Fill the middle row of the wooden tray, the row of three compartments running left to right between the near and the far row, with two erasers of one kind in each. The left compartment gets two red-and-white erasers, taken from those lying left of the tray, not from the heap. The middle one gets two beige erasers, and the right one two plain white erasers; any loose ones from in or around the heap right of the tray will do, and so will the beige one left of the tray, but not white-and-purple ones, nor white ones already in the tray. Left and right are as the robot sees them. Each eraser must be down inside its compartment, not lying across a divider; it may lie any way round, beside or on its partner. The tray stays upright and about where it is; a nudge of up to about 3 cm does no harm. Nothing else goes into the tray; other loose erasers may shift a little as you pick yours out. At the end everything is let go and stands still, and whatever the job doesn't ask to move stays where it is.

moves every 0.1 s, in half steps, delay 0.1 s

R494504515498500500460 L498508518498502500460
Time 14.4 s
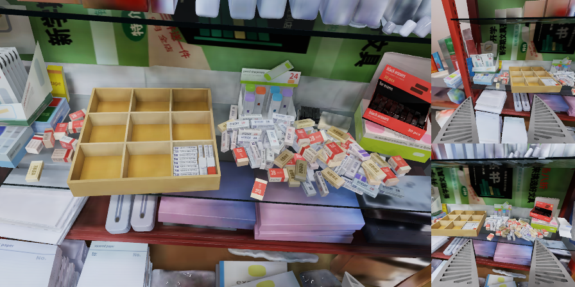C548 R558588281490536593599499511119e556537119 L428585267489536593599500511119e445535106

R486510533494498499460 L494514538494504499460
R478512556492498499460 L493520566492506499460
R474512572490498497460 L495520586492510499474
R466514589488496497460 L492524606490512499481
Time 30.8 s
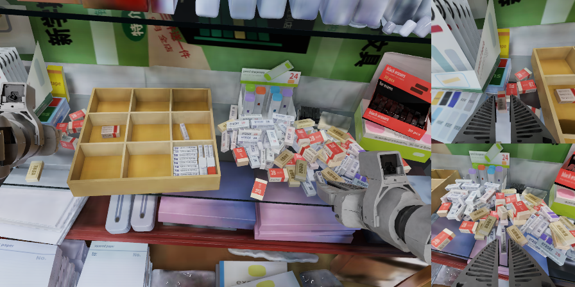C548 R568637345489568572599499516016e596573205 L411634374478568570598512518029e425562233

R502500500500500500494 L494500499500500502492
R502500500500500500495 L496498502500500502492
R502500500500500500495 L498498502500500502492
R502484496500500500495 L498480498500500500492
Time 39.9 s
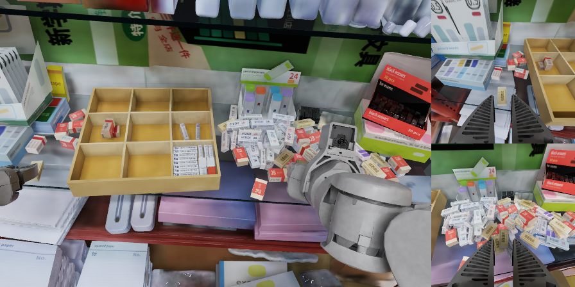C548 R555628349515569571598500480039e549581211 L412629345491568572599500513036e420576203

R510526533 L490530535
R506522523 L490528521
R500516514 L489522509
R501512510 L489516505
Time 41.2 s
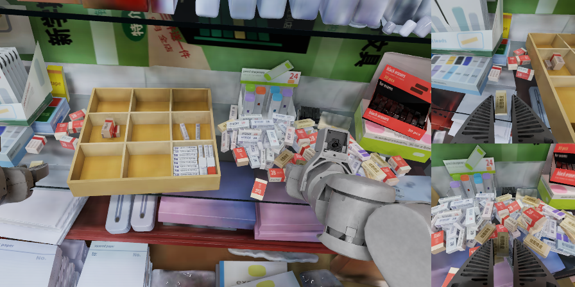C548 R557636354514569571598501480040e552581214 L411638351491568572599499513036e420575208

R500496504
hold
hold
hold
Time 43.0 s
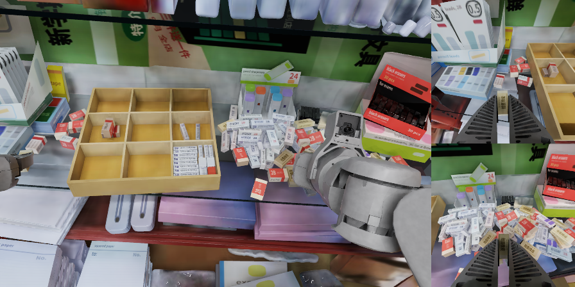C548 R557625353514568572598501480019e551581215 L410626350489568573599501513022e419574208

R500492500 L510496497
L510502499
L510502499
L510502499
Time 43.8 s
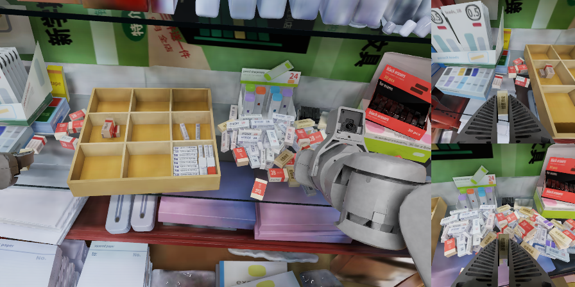C548 R557623352514568572598501480019e550580216 L411625349491568573599500513022e419574208

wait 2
R489492505 L515488508
R479486512 L530476517
R462482520500496500500 L559464535
R451480525500494500500 L576462544
R440482532500488500500 L595474553
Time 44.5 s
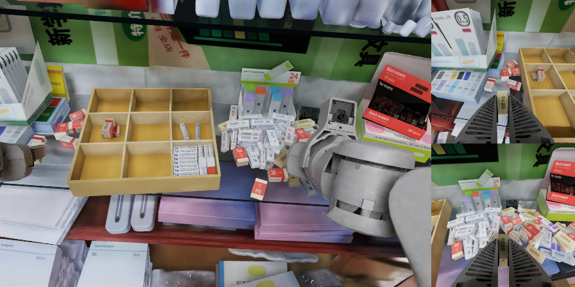C548 R552620355513568572598501481019e548579219 L419621353491568572599499513022e423574213

R432484535500482498500 L605488556500502502500
R432490537502476498500 L614492561
R438494537502474498500 L610490562
R446498536502476498500 L610490560
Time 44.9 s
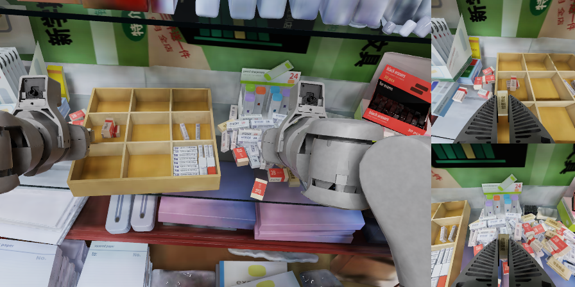C548 R538618361503568573600501495019e548577225 L441620362492569572599499511022e435571223

R448496535502478498500 L608490560502502502500
R454496531502480498500 L598492557e536460554
R459496530502482500500e538486534 L587494554e529456551
R463498526502484500500e537486532 L563516545
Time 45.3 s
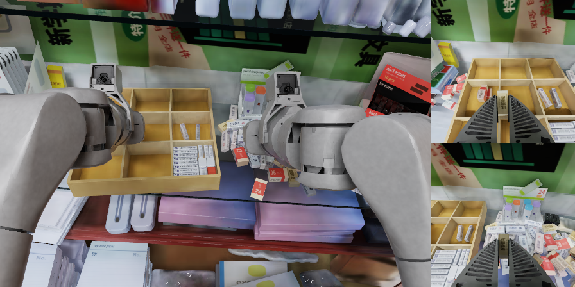C548 R527618367491568573599501511019e553575231 L461621372492569572599500511022e445565233

R479496526502488496500 L548536541
R478496520502490498500 L525548531
R478496518502490500500 L509546525
R484498514500492500500 L500534518e483476522
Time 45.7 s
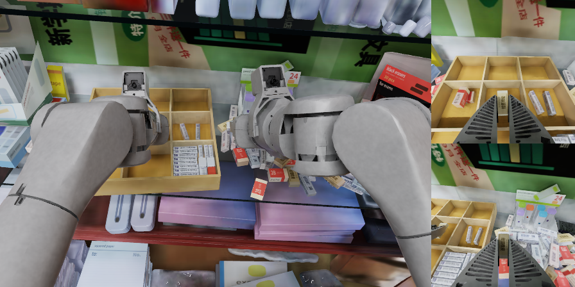C548 R521618370485567573598500520019e557572235 L469630379493569572599499511022e448559240

R491498511500494498500 L498524516e484478520
R493500509 L486516515
R495502506e517494508 L495510511
R495500506502498500500e519496506 L501504508
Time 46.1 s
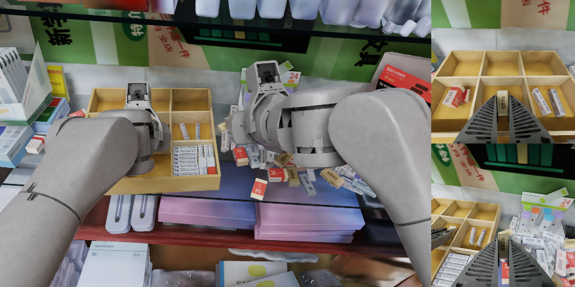C548 R518618372483568572597500524019e558571238 L469636380492569572599500511022e446555243

R505498509 L501502506
R502500504 L501498506
L501496506
L502496504
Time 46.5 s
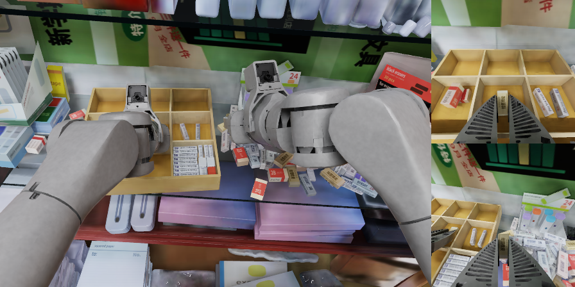C548 R518618372482567572597500524019e560571238 L469637381492569572599500511022e446554244

L502494504
L504494504
L504496504
L502496504
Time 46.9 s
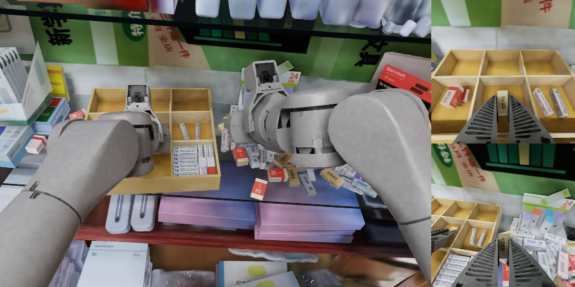C548 R518618373482567572597500524019e560571238 L469637381492569572599500511022e446554244

hold
hold
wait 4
L500500500500502500514
L500500500500502500511
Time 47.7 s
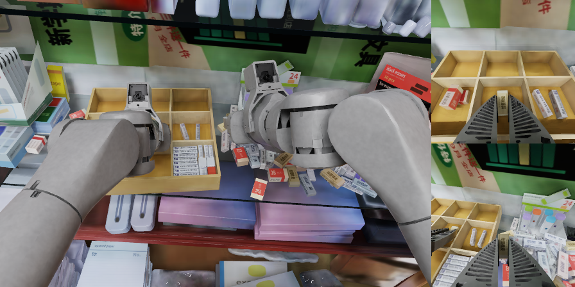C548 R518618373482567572597500524019e560571238 L469636382493569572599500510024e446554244

L497484494500500502506
L500468486
L499450476
L498440468e483534468
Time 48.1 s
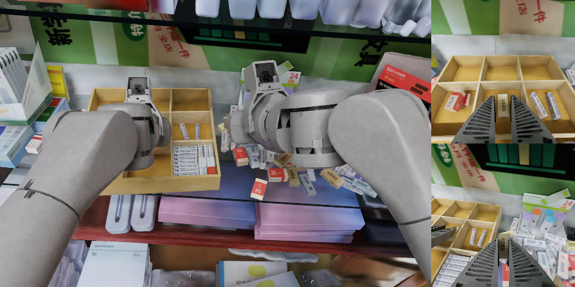C548 R518618373482567572597500524019e560571239 L469630381492568573600501510032e446557242

R478500502e495494510 L477438449500502498500e469548452
R455502503e481492512 L457440435
R429500508 L434466420502502498500
R404498510498502502500 L426486420504504498500
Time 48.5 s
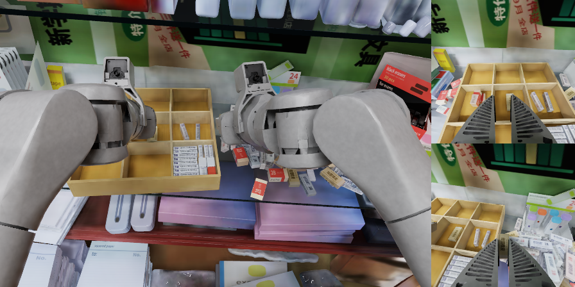C548 R512619373483567572597499524019e557569240 L463616372493567574600501509032e441565233

R380498509498504502500 L422500421
R368496510 L428500426502502500500
R368496508500502504500 L439498433
R382494509500504504500 L444500438502504498500
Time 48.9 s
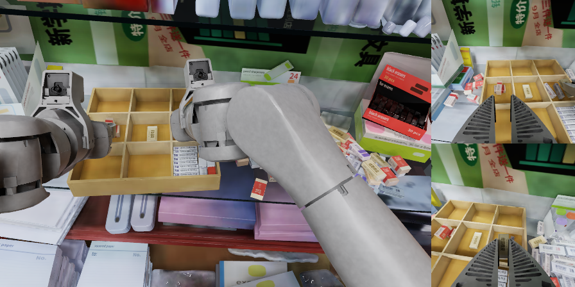C548 R490620374484568572597500522019e542565243 L447613358493564576600501509032e431573218

R399506507 L454498445e442508441
R411516506 L455500449502504500500e446504446
R441534506498502502500 L456500457
R463544506 L468500462
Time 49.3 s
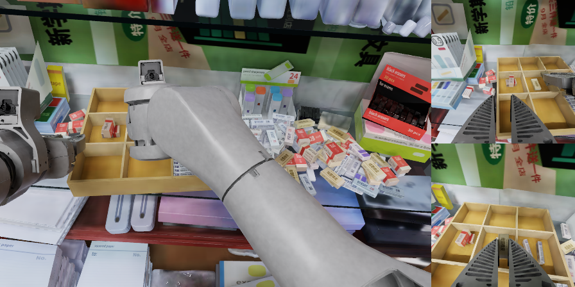C548 R473624376485568572598501520019e529557245 L437612349494562578600501507032e422575208

R483540504 L483502470
R492532503 L488502477500502498500e469494472
R496522502 L496502481e468492478
R496516500 L489500487
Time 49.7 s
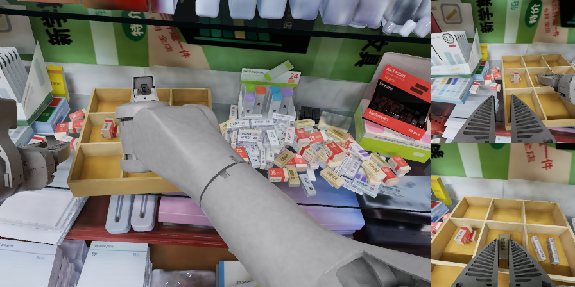C548 R470632377485569571598501520019e524552246 L432611344495562578600500507032e417575202

R496510502 L497500490
R496508500 L499500492
L505500494
L508500497e489496493
